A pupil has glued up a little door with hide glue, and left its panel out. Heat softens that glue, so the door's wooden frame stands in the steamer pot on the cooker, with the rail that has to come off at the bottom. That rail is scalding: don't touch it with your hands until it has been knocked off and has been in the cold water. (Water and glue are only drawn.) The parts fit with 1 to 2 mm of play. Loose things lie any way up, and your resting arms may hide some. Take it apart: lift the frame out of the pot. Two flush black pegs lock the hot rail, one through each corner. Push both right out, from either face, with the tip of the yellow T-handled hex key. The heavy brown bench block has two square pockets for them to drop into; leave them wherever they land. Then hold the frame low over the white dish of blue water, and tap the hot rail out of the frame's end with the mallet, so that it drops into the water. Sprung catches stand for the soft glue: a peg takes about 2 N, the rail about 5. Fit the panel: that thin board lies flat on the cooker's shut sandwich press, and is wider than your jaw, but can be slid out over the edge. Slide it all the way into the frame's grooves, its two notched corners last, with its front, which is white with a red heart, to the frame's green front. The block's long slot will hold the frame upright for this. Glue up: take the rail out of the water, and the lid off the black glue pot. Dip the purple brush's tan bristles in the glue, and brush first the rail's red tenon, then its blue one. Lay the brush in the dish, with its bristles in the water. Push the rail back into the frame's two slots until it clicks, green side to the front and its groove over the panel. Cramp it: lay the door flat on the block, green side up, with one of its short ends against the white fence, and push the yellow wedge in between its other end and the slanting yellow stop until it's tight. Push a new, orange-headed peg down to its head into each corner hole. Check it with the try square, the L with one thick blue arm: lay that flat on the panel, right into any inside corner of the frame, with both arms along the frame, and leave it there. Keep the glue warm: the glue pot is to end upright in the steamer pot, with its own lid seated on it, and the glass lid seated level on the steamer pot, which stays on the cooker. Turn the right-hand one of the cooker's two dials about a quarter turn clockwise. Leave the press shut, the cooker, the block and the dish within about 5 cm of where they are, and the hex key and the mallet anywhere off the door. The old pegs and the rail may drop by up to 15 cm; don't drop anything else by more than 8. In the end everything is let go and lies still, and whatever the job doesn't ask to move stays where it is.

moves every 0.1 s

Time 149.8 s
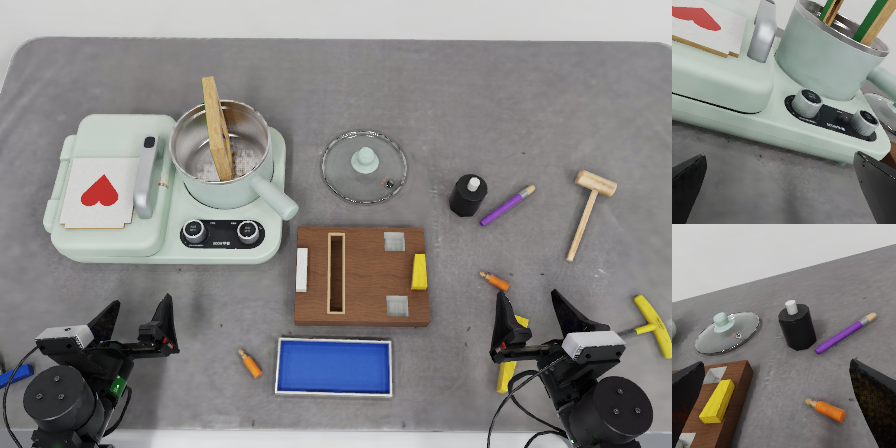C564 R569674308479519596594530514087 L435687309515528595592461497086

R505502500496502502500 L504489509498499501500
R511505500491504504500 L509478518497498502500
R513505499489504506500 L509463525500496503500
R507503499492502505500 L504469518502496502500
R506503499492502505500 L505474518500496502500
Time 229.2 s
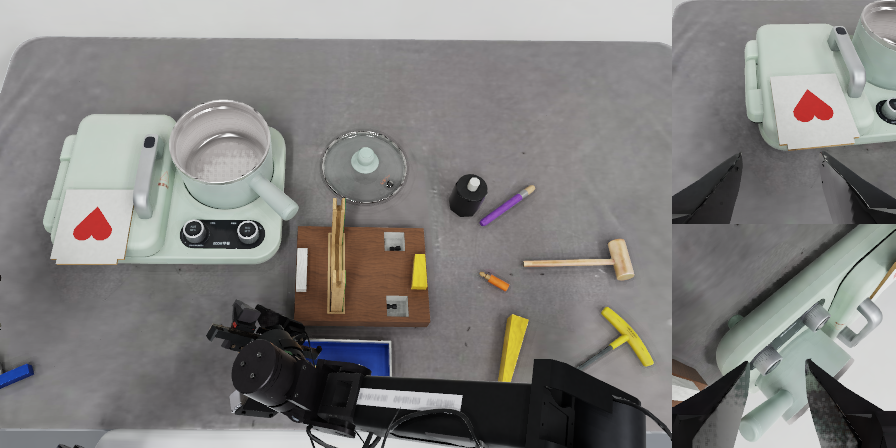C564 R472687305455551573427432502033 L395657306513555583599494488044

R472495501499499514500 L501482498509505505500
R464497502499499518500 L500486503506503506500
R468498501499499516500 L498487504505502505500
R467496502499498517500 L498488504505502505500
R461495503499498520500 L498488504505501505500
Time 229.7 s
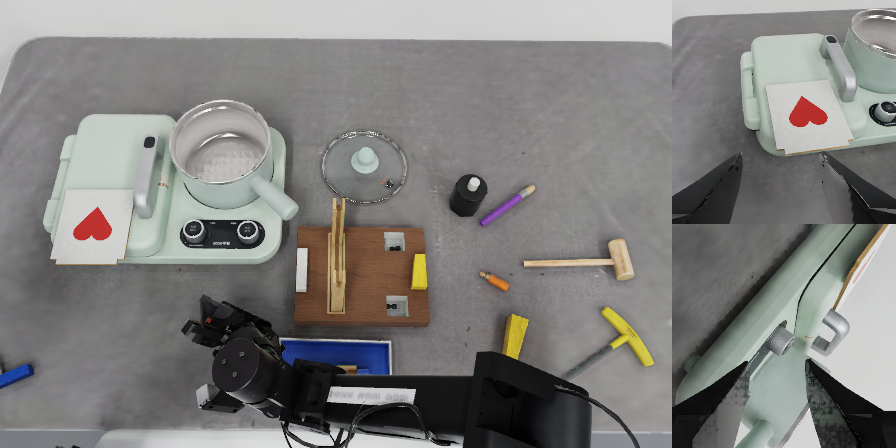C564 R458688307445540573442418501033 L395655305515552584599497484044

R467497502499498517500 L499491503504501504500
R468496503499498517500 L499494502
R463495505499498519500 L499498501
R468497504499497516500
R469497504499497516500
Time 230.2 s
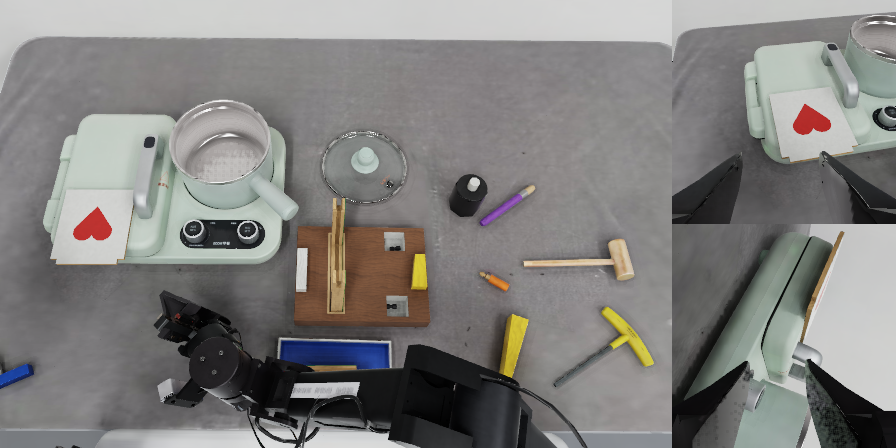C564 R443689309435527571462408500033 L395653306514550586599500484044

R464496506500497518500
R468497505499497517500
R468497506499497515500
R465496508499497516500
R466499508499497515500
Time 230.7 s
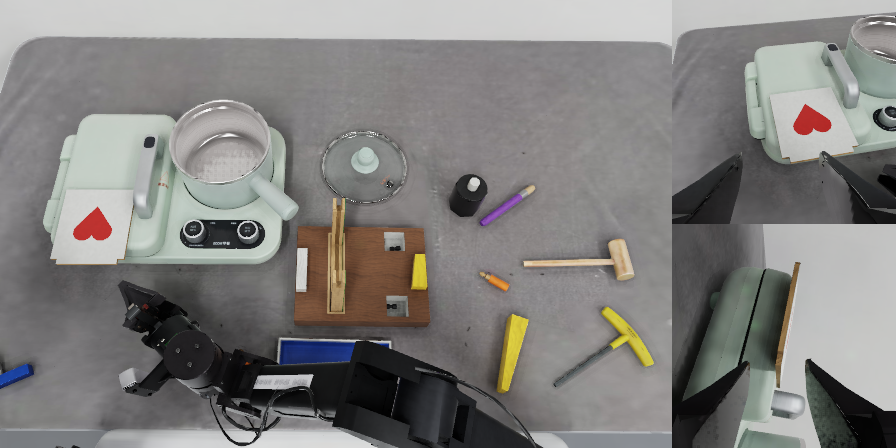C564 R427690312428512568483401499033 L395653306514549586599500484044

R480500504499498509500
R484498504499498507500
R483496505499498507500
R483501505499498507500
R486502505499499505500
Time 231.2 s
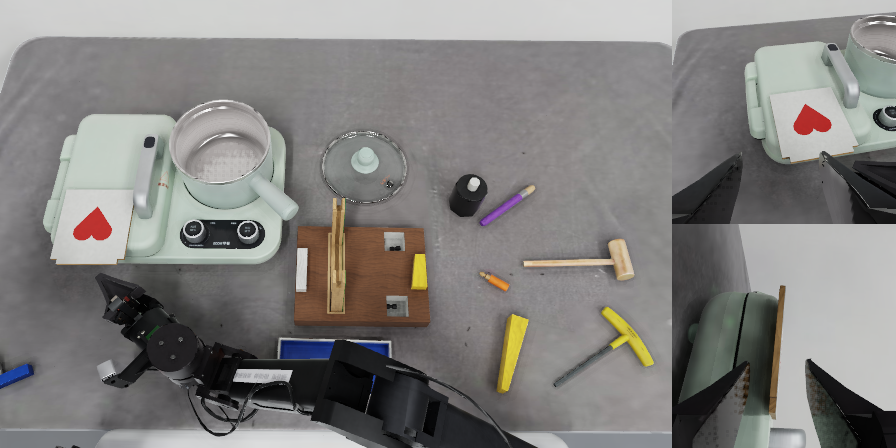C564 R419690315426505567492400499033 L395653306514549586599500484044

R488502503499499504500
R490500503499499504500
R492501503499499504500
R492503503499499503500
R492502502499498503500
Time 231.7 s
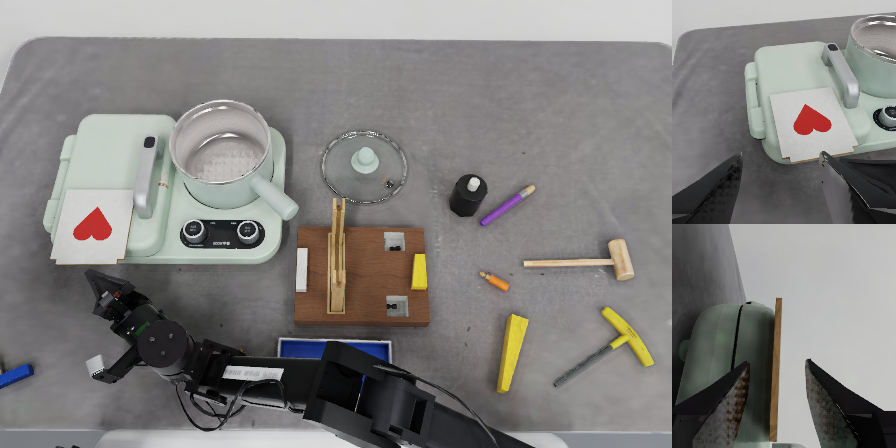C564 R414690316425502567496400499033 L395653306514549586599500484044

R492502502499498503500
R495502501
R498502500
hold
hold
hold
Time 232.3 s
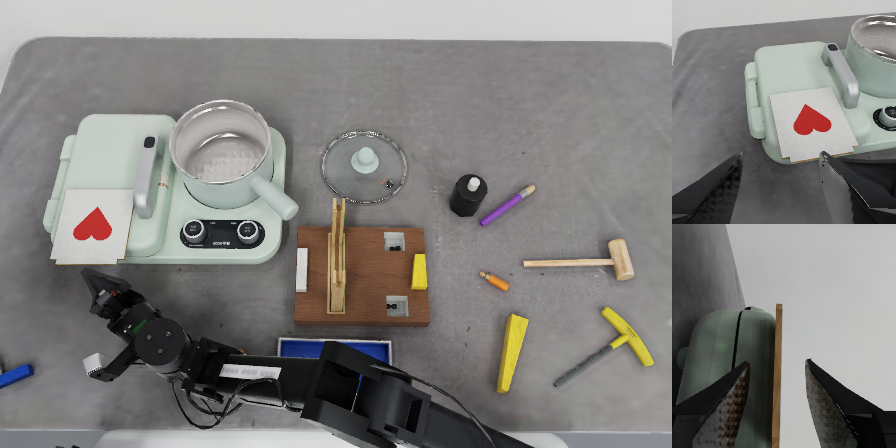C564 R413690316425501566497400499033 L395653306514549586599500484044

hold
R490500506499499502496
R483499510
R487501509
R490504507
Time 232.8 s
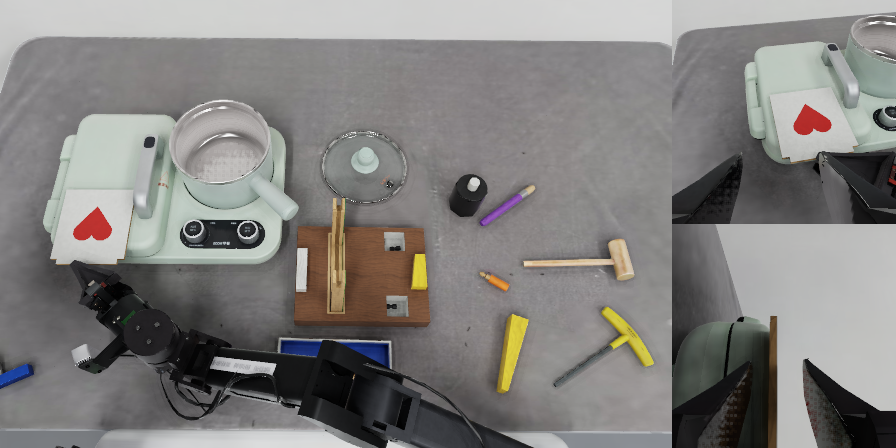C564 R408689319424500565500400499030 L395653306514549586599500484044

R489503506500499500500
R490503507
R493504505
R495503504
R494502504
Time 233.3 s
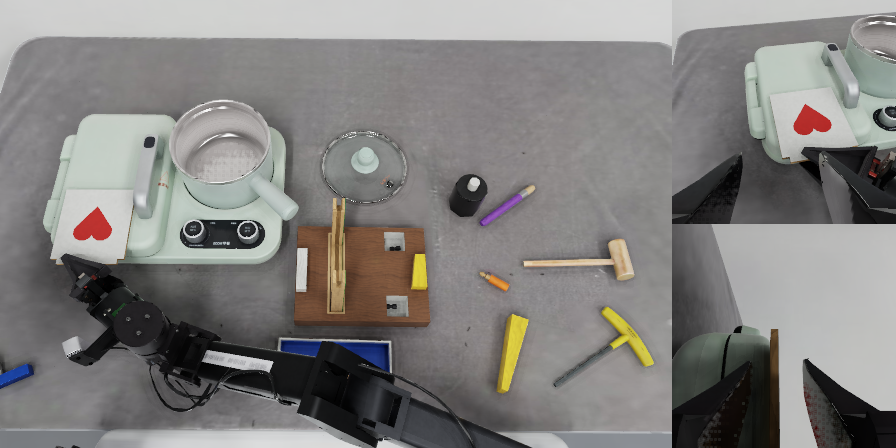C564 R404689322424499565501400499030 L395653306514549586599500484044

R494502505
R494503506
R495503505
R497504502
R499504501
